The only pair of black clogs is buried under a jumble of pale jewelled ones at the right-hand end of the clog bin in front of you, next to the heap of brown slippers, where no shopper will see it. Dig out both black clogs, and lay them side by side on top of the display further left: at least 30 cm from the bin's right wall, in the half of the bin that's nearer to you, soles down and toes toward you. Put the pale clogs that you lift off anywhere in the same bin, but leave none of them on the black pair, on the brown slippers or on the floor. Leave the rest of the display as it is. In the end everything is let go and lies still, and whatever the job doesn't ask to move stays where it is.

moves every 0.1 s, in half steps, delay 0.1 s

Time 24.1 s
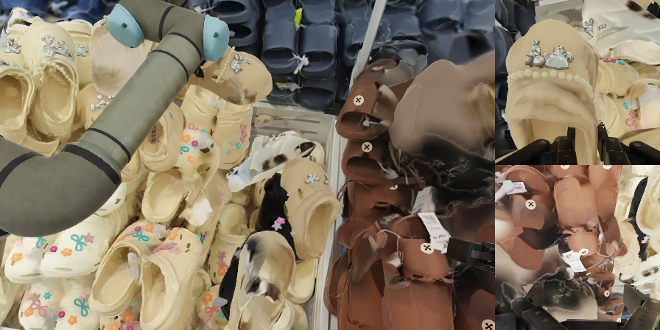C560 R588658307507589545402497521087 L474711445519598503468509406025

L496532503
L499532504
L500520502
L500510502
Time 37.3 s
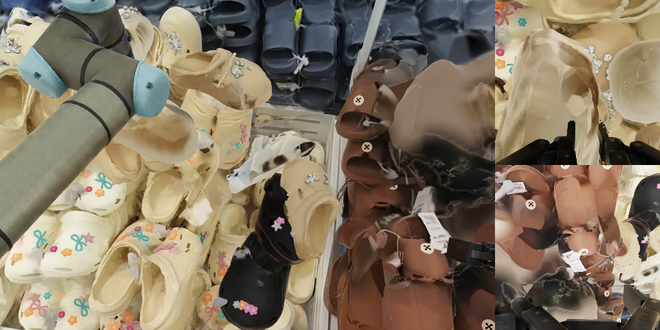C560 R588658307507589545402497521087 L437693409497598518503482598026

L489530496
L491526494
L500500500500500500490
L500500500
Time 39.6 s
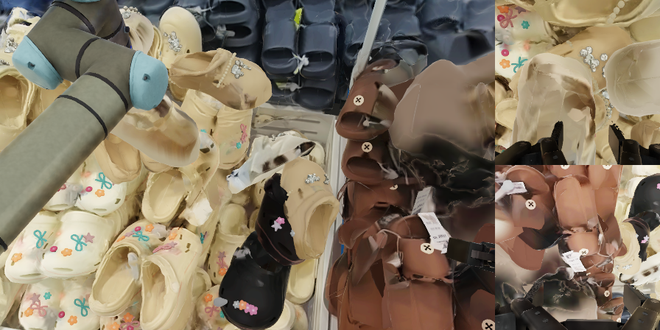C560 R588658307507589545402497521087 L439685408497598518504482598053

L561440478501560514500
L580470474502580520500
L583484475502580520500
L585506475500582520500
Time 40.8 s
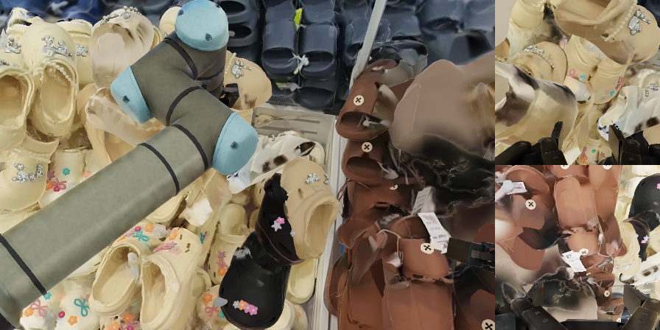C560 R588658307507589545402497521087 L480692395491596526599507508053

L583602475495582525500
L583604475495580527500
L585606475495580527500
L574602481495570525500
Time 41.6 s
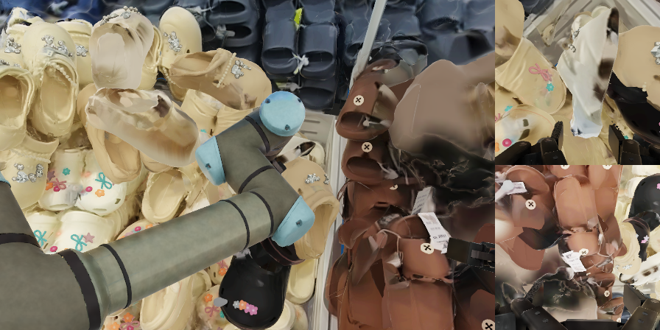C560 R588658307507589545402497521087 L506725389487594530565531431053

L502516502
hold
hold
hold
L497518505498498500534
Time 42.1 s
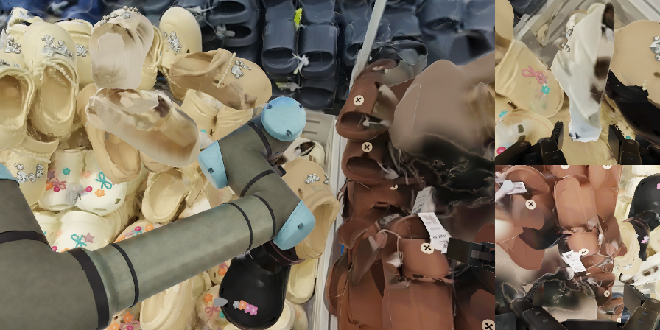C560 R588658307507589545402497521087 L506728389487594530562532429053

L496534509496496501534
L491556518494492501532
L492566522492492502520
L490570522494494501508
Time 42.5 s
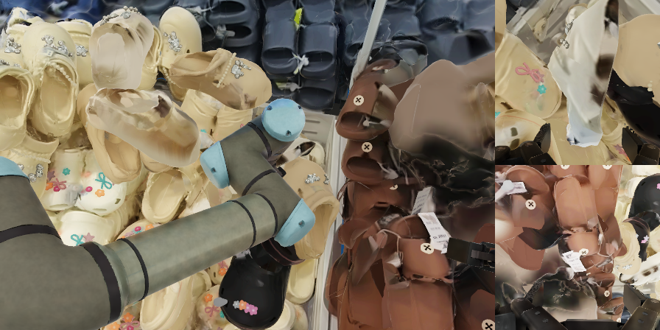C560 R588658307507589545402497521087 L506735391485595528564530430083

L489566518
L491554514
L490546510
L493536507
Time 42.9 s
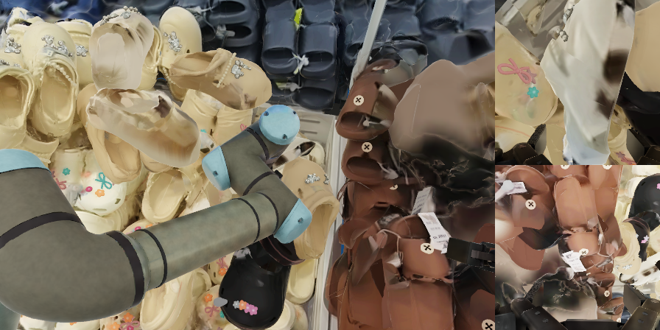C560 R588658307507589545402497521087 L504746394485595526565529430087

L493532507
L495520505
L496510501
L498504498
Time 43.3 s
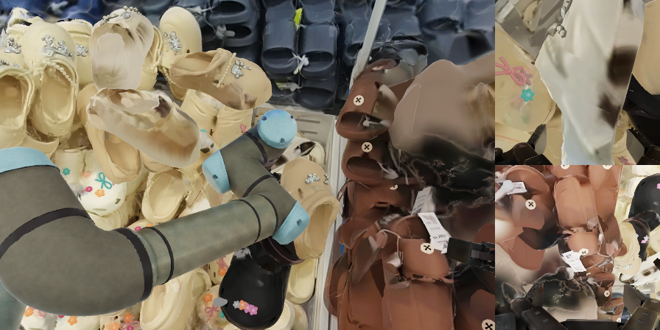C560 R588658307507589545402497521087 L503750395485595526565529430087

hold
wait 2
L498502500500500500460
L498500500500500500460
L498500500500500500460
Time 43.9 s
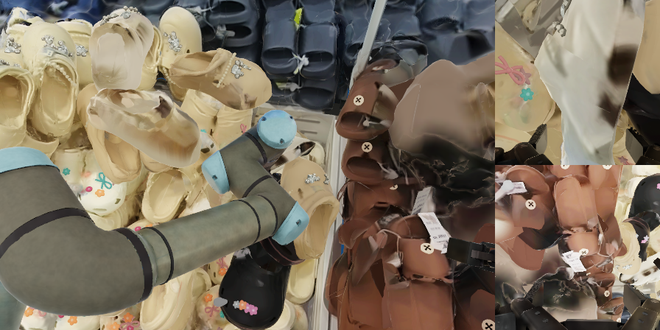C560 R588658307507589545402497521087 L503750395485595526565529430078

L500500500500500500460
L500500500500500500460
L500500500500500500460
L500500500500500500460
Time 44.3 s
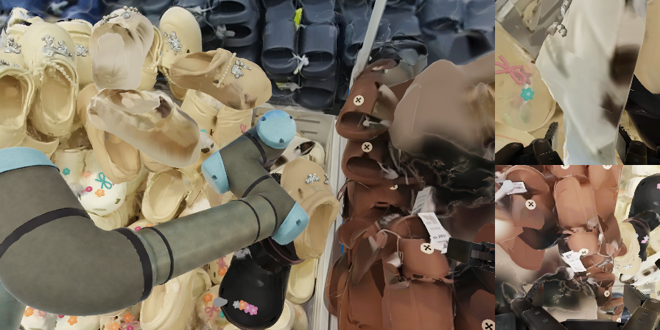C560 R588658307507589545402497521087 L503751395485595526565529430064

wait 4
L500482498
L499464496
L499442496
L504430497
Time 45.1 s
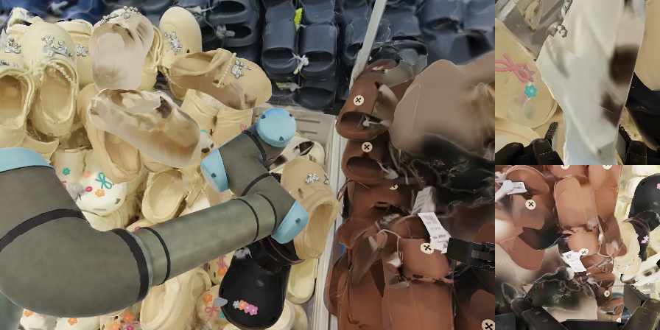C560 R588658307507589545402497521087 L502747395484595525565529430063

L502426498500500498460
L500424498500500498460
L496412499500500500460
L490398502
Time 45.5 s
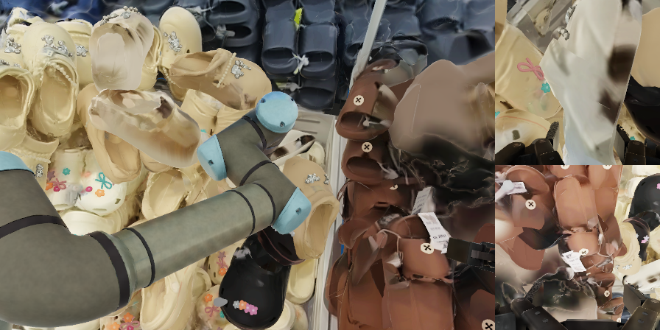C560 R588658307507589545402497521087 L502735394484596524565529430062

L486388503
L486390503
L488412502
L493432504
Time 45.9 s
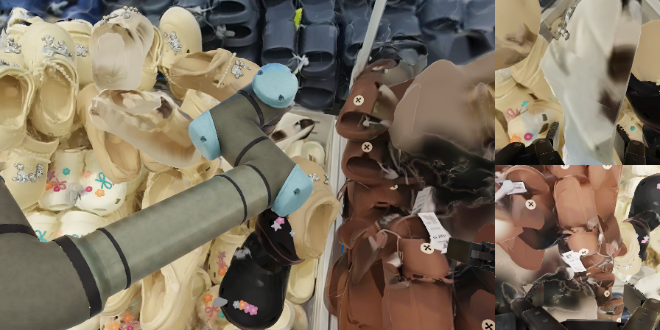C560 R588658307507589545402497521087 L500717394484596524565529430062

L495464503
L498480502
L500494502
L500494502
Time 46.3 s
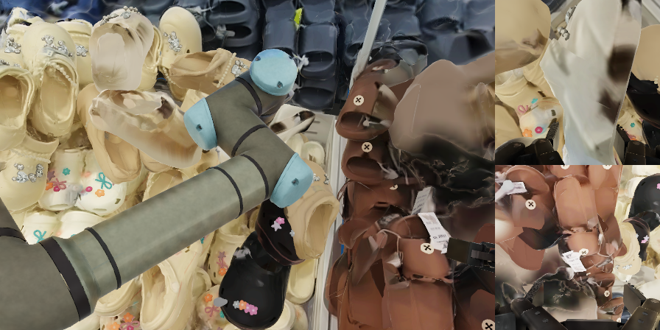C560 R588658307507589545402497521087 L499711394484596525565529430062

L500494502
L500496502
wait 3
L498480502
L496460503502498500490
L493422505503498504490
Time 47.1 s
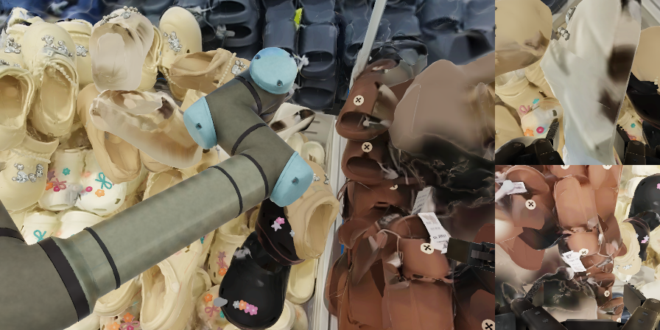C560 R588658307507589545402497521087 L499709394484596525565529430062

L493402505503496505490
L492374510504496507490
L490364510505494507490
L464374532516484519490
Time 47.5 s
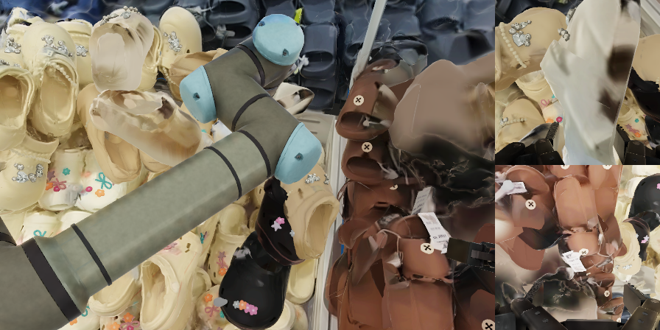C560 R588658307507589545402497521087 L497690396480594527566533432062

L443392550525474532490
L417436574536464548490
L408464582544462554490
L399496588550462557490
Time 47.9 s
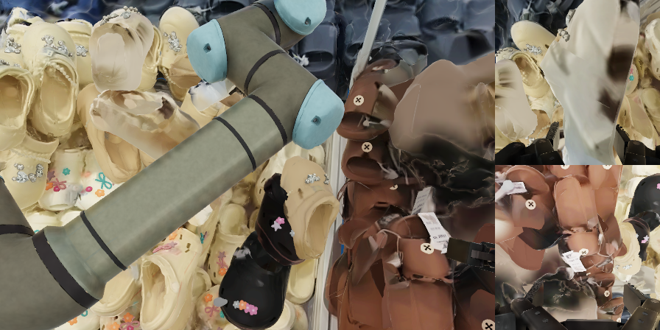C560 R588658307507589545402497521087 L486672406456582536566557452061

L402504589554464554490
L405534586555468552490
L409554584555470550490
L433590560540480537490
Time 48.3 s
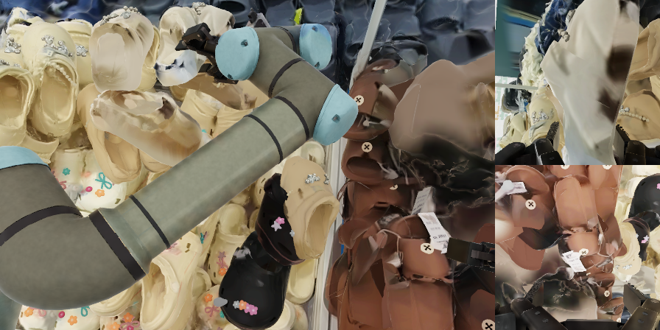C560 R588658307507589545402497521087 L468674421424546545547587490061

L453612542527488525490
L477610517513496512490
L487594509508498509490
L496564503
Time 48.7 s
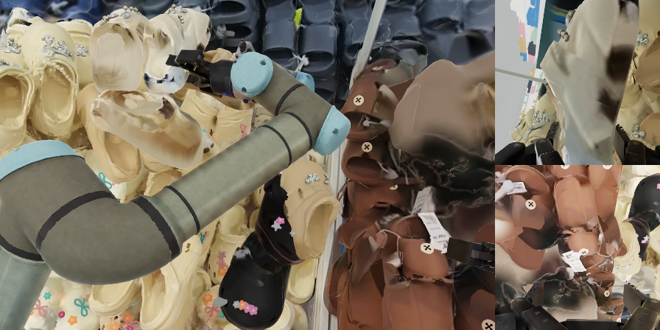C560 R588658307507589545402497521087 L460691428415527545534594509061

L498550500
L500538500
L498538500
L500536500
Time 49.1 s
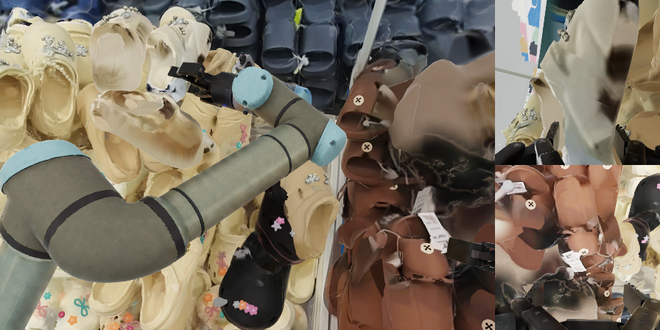C560 R588658307507589545402497521087 L460699429415525545533594510061

L498536498
L500524498
L500514498
L500506500
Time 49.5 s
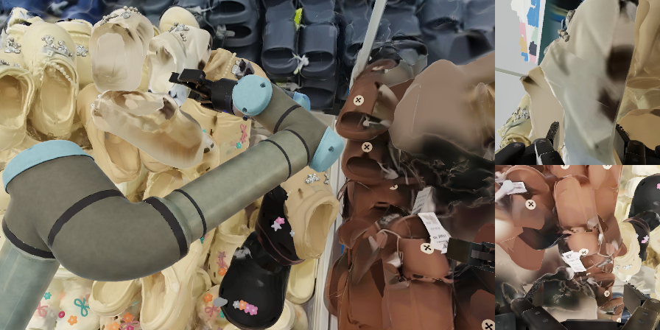C560 R588658307507589545402497521087 L460704429415525545533594510061

L500506500
L500506500
L500504500
hold
hold
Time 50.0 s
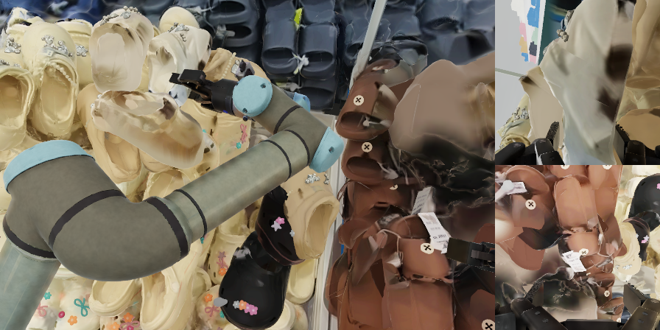C560 R588658307507589545402497521087 L460704429415525545533594510061

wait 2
L500502498500498500526
L500502500500498500526
L500500500500500500526
L500498502500500500519
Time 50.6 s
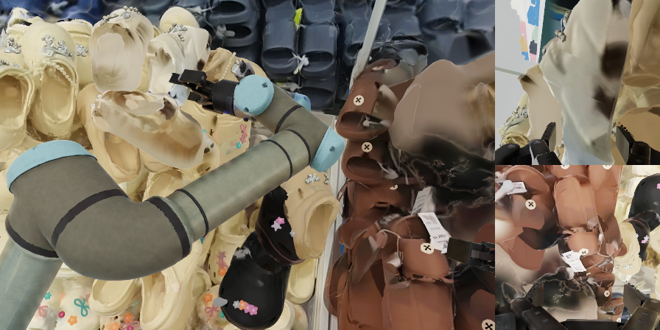C560 R588658307507589545402497521087 L460705428414525545533594509074

L516494491500500500507
L535490481
L562490465
L577490458500500498500
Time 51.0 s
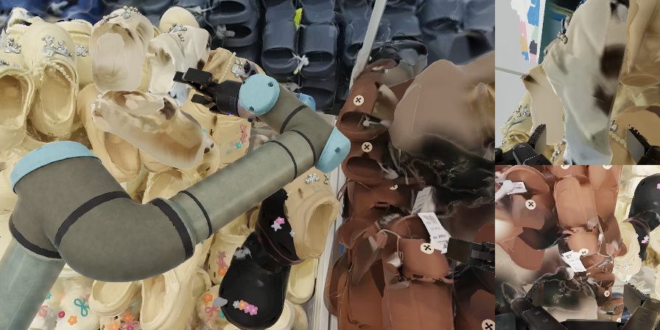C560 R588658307507589545402497521087 L463703426414525545533594509087

L598500442497500486500
L608514427493500477500
L613534414489500464500
L612542408487498456500
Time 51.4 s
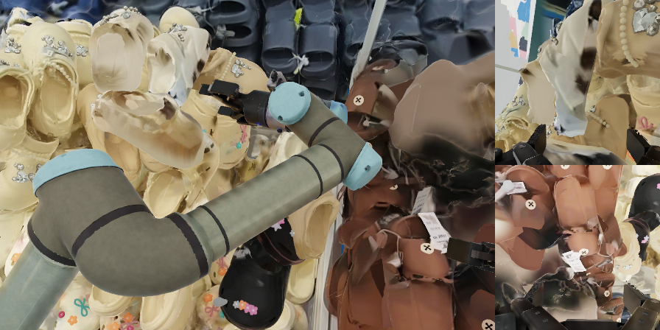C560 R588658307507589545402497521087 L481704416417535544542591507087

L609550405484498450500
L611548404484498450500
L609550405484498452500
L609550405484496452500
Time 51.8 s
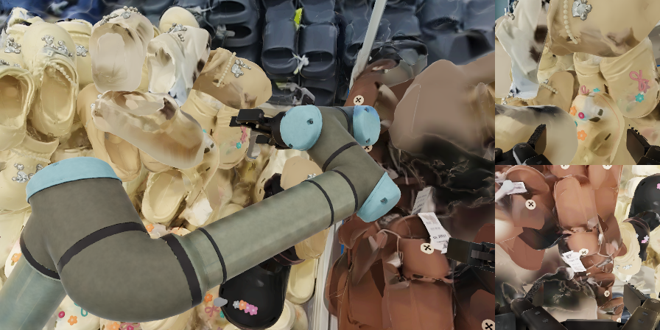C560 R588658307507589545402497521087 L501713399431562538567574500087

L609550405482494453500
L611548404482494453500
L611548404482494453500
L611548402482494453500
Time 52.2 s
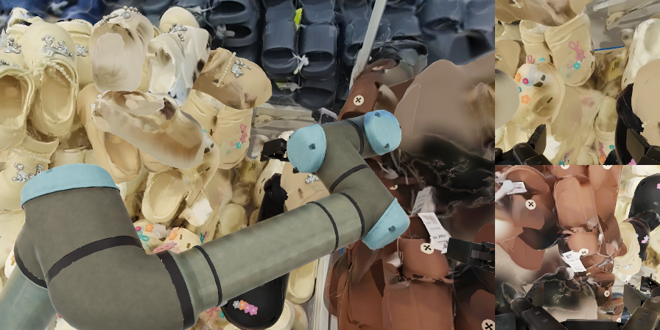C560 R588658307507589545402497521087 L521723381452583528586551496087

L599550413483494456500
L589552423484494462500
L557552450489496474500
L534546469493498483500
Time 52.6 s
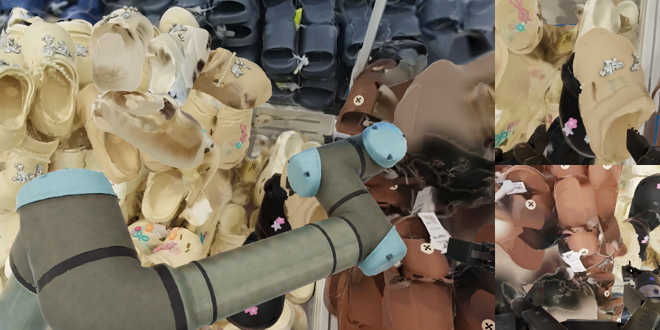C560 R588658307507589545402497521087 L538732367475595517596526496087

L512528487497498495500
L505514495
L500500500500500500500
L500500500500500500500
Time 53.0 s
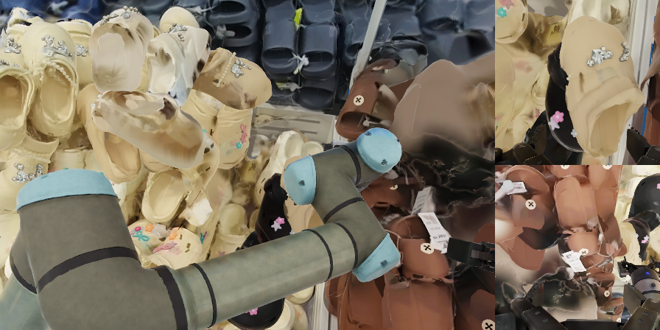C560 R588658307507589545402497521087 L540736365479597515598522496087

L498496500
L496498499
hold
hold
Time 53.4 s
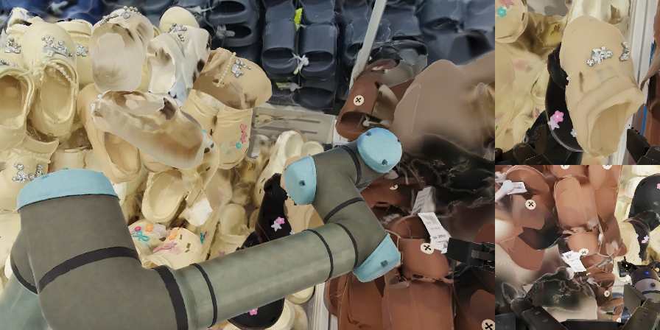C560 R588658307507589545402497521087 L540736365479597515597522496087

hold
L503514505490506502481
L506528509480512504481
L504550511476514505482
L498562509480512504500
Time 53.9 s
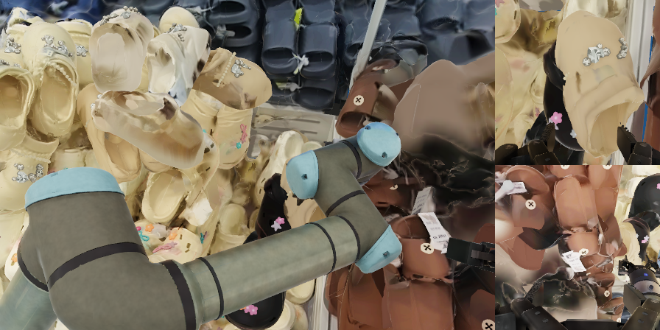C560 R588658307507589545402497521087 L541738366478597509597523490069

L489570506488508502500
L487572505494504501500
L486562501
L488554500
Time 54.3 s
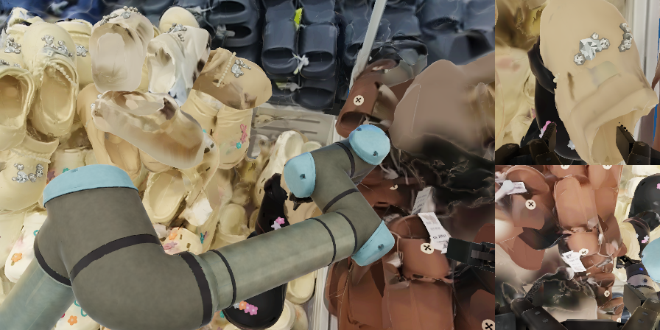C560 R588658307507589545402497521087 L539750367477597504596523484068

L491542498
L491540498
L494524499
L498512500
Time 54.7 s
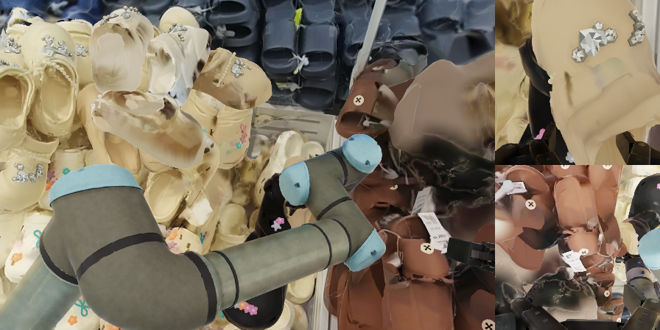C560 R588658307507589545402497521087 L537757367477597504596523484068

hold
hold
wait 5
L500500500500500500460
L500500500500500500460
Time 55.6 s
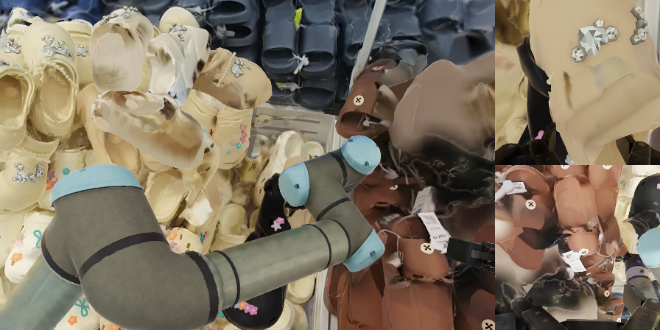C560 R588658307507589545402497521087 L537758367477597503596523484067

L500500500500500500460
L498500500500500500460
L498502500500500500460
L500502500500500500460
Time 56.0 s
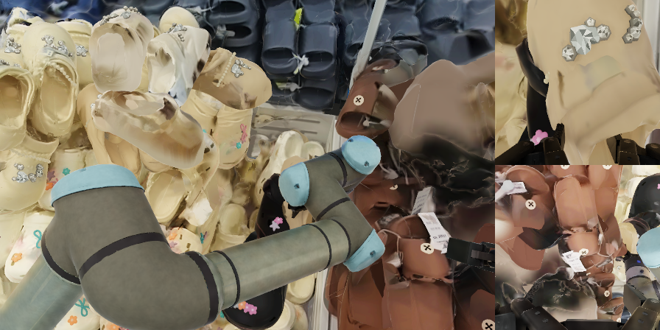C560 R588658307507589545402497521087 L537758367477597503596523484049

L500500500500500500460
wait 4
L488486502
L478472504
L465456507
